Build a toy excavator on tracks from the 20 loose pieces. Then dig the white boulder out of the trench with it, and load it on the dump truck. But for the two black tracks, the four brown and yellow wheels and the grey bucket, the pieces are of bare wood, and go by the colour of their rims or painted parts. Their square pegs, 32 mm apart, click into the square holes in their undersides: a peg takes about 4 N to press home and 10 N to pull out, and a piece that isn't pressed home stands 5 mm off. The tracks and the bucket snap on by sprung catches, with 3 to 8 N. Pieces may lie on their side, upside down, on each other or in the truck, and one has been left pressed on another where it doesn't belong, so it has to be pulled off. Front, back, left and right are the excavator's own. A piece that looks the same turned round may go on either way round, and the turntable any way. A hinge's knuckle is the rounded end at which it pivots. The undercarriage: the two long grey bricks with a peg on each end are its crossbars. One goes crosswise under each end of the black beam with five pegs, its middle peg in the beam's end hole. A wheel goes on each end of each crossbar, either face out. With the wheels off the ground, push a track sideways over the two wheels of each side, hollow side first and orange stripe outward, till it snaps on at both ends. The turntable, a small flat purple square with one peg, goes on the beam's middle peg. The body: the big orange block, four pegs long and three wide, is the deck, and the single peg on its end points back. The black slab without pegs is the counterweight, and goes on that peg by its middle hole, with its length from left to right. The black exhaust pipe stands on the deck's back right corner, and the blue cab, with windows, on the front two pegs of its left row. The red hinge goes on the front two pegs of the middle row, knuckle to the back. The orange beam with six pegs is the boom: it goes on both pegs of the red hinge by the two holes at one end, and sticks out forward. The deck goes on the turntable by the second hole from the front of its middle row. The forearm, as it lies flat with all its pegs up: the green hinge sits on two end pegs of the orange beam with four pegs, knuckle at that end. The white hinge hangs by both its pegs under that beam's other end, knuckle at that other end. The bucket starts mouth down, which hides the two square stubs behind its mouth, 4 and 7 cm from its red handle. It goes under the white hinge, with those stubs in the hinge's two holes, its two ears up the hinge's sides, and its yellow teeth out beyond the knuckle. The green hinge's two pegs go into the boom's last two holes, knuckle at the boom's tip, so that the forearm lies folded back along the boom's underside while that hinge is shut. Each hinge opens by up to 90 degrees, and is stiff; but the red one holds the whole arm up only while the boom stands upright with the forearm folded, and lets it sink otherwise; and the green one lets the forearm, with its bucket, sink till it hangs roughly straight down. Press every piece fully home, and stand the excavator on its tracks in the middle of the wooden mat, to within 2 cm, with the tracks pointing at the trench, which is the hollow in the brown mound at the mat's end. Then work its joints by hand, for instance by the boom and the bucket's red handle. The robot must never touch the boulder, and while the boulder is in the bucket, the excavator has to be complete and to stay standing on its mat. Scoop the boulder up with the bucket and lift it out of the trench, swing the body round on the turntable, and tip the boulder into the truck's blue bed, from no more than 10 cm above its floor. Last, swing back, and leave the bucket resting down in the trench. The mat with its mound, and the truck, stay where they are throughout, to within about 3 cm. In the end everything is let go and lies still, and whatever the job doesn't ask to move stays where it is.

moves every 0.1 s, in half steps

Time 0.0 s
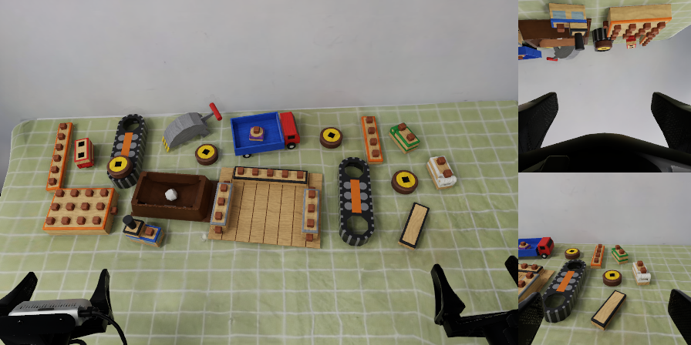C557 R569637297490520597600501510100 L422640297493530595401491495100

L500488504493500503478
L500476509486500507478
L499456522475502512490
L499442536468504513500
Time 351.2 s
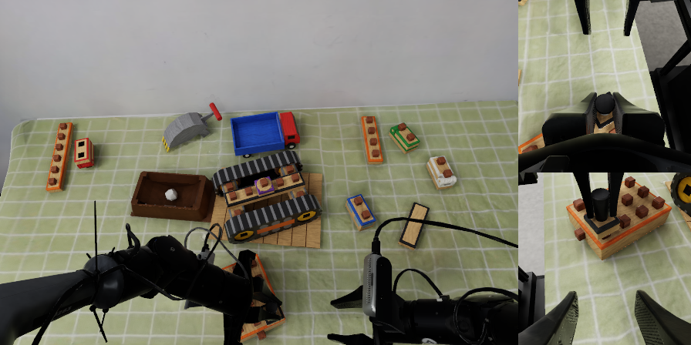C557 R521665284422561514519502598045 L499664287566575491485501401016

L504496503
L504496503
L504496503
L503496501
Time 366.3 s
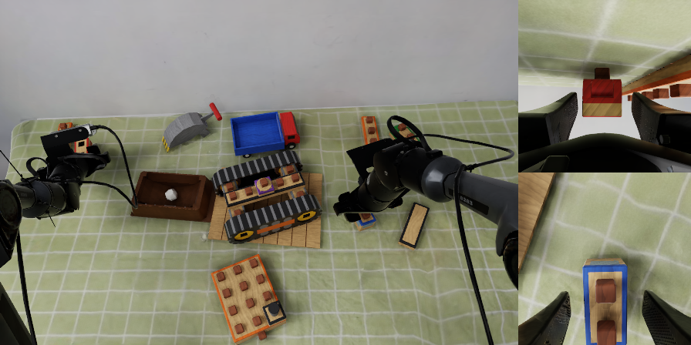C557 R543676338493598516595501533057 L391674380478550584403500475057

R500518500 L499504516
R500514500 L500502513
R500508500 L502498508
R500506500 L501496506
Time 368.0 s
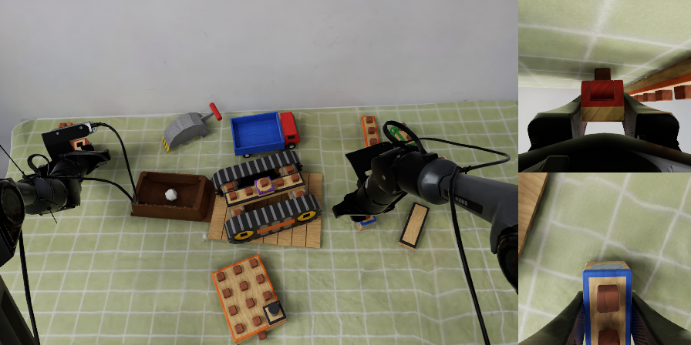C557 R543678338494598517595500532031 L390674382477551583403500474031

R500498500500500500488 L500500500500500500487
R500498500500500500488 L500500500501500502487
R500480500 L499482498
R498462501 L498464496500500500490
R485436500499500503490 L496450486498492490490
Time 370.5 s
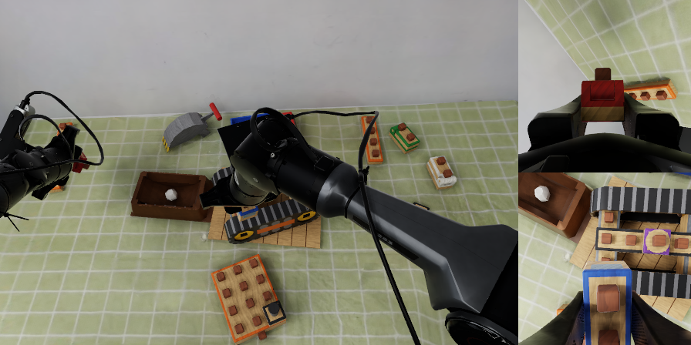C557 R485642327478594526592511538031 L399653362485571569449554433031

R431500453 L532480470501486469490
R437502450500500504490 L535480471501488469490
R450516446496500500490 L535478471501488469490
R464530442493500494490 L537478471500488467490
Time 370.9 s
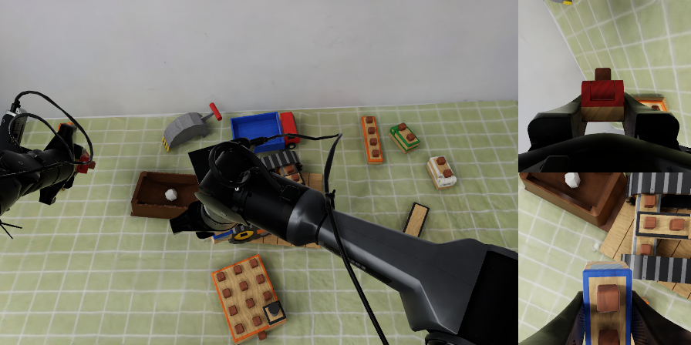C557 R476644319476594525592513538031 L404650358492573568461561431031

R475536441491500491490 L537478471500490467490
R492546440491500485490 L540478472500490467490
R504554438489500481490 L542476472500492467490
R514560440489502476490 L542474472500490467490
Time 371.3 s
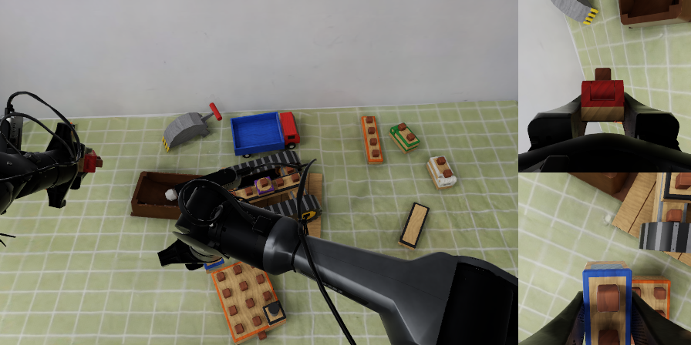C557 R472652308483597520592508538031 L411646354503573568477567429031

R516564449490502478490 L551468467500490462490
R518564458492502482490 L558462464499490456490
R515554475497500488490 L566456462500492452490
R510546489499500494490 L570454461501494451490
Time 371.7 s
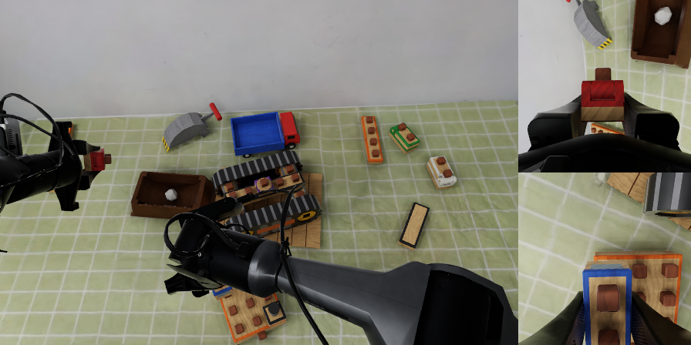C557 R475663301493599515593501538031 L421639350516571569497570429031

R500526500 L549468473501496464490
R497510504 L548466471502496466490
L555460467500498462490
L546468472501498469490
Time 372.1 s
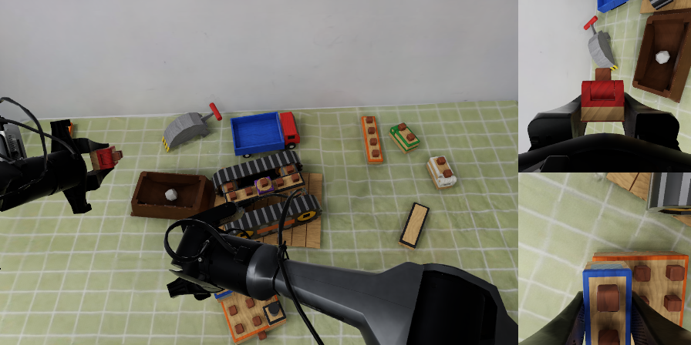C557 R475665301493599515593500538031 L429633346527565570511571430031

L548464471500500467490
L548464471500500467490
L548460471501500469490
L532474478501500478490
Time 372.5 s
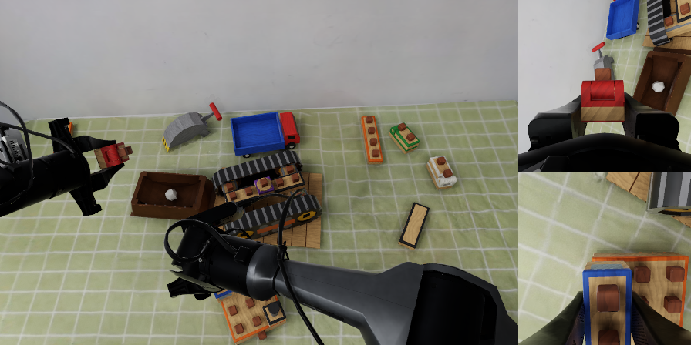C557 R475665301493599516593500538031 L435626343537560571523569431031

L526478481500502480490
L526480481500502482490
L526480479500502482490
L522482481500502485490
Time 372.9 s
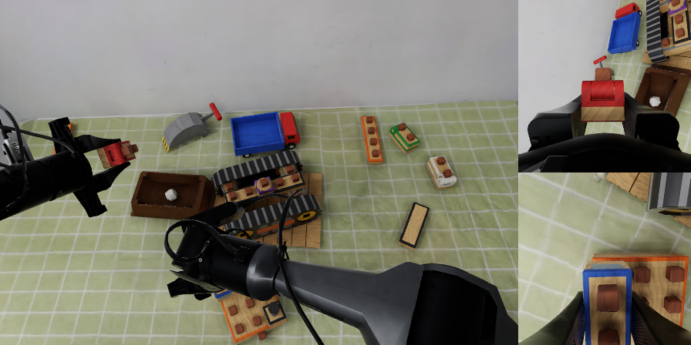C557 R475665301493599516593500538031 L439623341542556571528567431031

L519484484500502487490
L517486485499502487490
L516486486499500487490
L516488486499500487490
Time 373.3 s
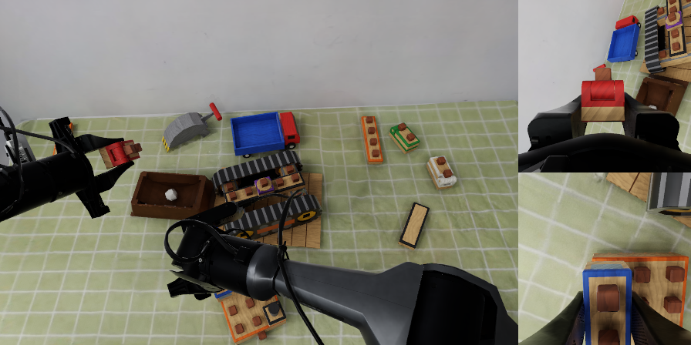C557 R475665301493599516593500538031 L441621339546554571530565431031

L516488486501500488490
L510492489500500491490
L507494490
L506498493
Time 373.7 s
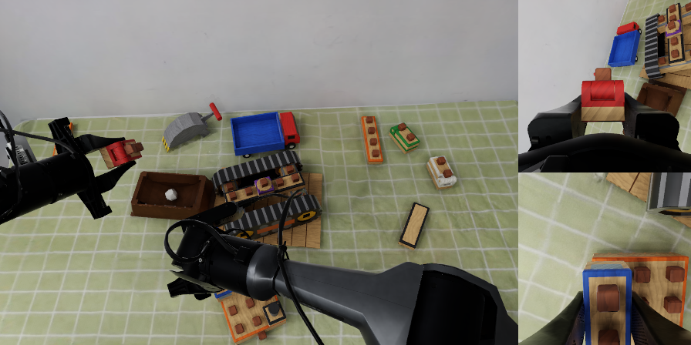C557 R475665301493599516593500538031 L442620338547552571533565431031

L504498494
L504498494
L502498495
L502498495
L503500496
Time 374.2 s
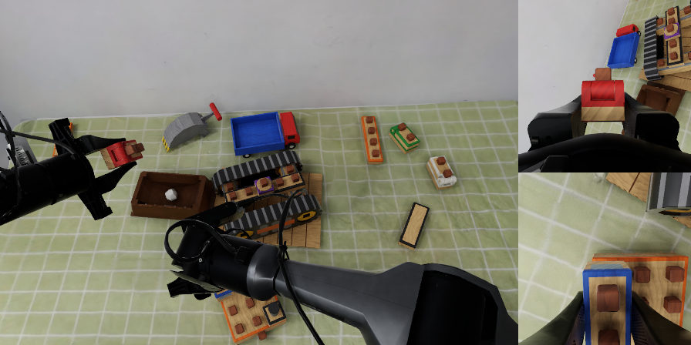C557 R475665301493599516593500538031 L443620338548551571533564431031

hold
hold
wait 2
R502504499
R506510499501502497490
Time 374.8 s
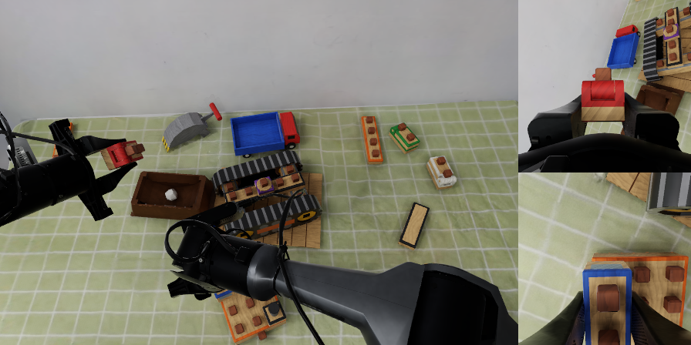C557 R475665301493599516593500538031 L443620338548551571533564431031

R504512500
R504514500
R502510499
R499508498
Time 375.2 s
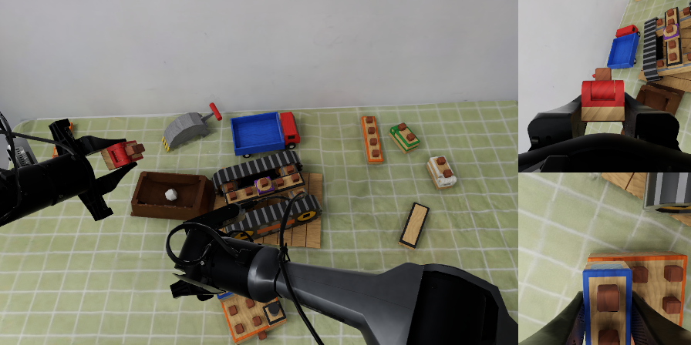C557 R476666301494598516593499537031 L443620338548551571533564431031

R499506498
R500506500
R500506500
R500506500
R500506500
R500506500
R500504500
R500504500
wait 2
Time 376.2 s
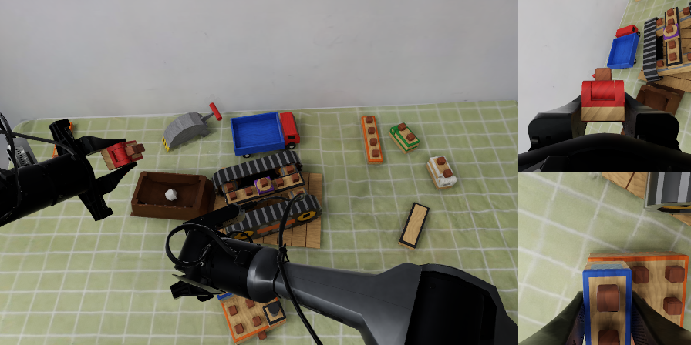C557 R476667301494598516593499537031 L443620338548551571533564431031

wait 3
R500502500
R500506500501498502490
R500510500
R502510499
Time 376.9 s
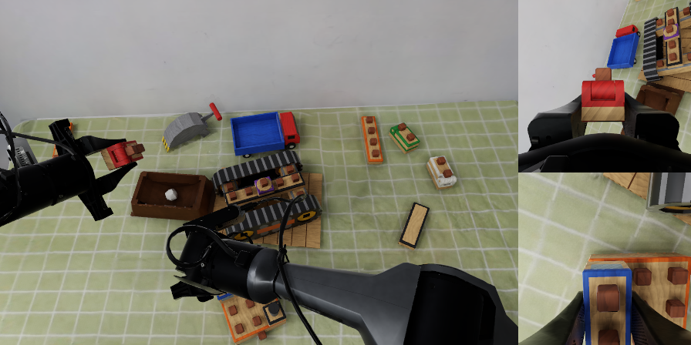C557 R476668301494598517593500537031 L443620338548551571533564431031

R502508499
R502508499
R502508499
R502506499
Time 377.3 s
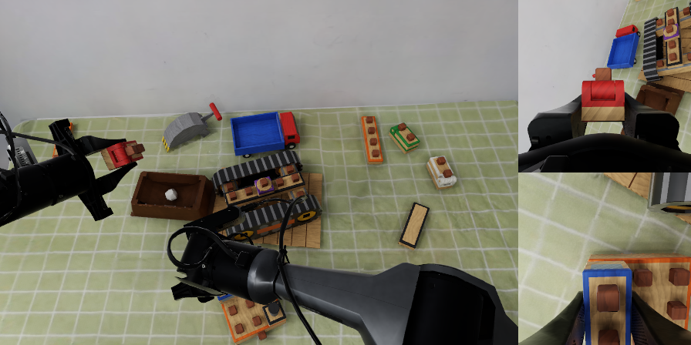C557 R476668301493598517593500538031 L443620338548551571533564431031

R502504499
hold
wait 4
R502508499
R504514498
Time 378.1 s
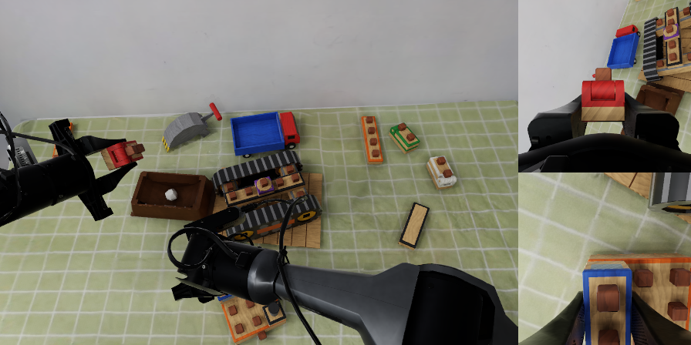C557 R476669301493598517593500538031 L443620338548551571533564431031

R512534492497500493490
R521554488494500487490
R531572481489502481490
R544592475486502475490
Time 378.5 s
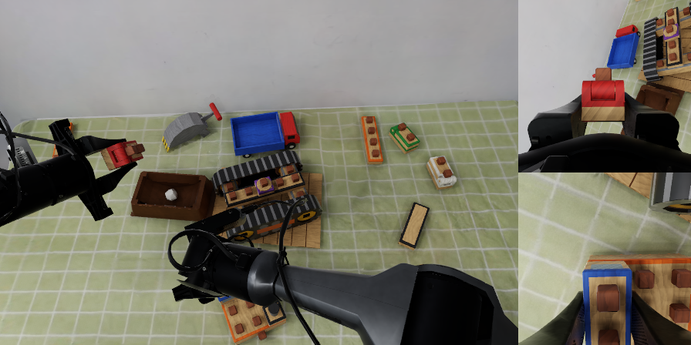C557 R476670301493598517593500538031 L443620338548551571533564431031

R544586475486502475490
R538576478487502477490
R538576478487502477490
R540576477487502477490
R519540489492500488490
R500506500500500500490
R502500499
R500492500500500500490
R500494500
R502494499
R502494499
R502494499
R502494499
R502494499
R502494499
R500496500
R498496501
R500496500
R500496500
R500496500
R500496500
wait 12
R498502501
R498504501
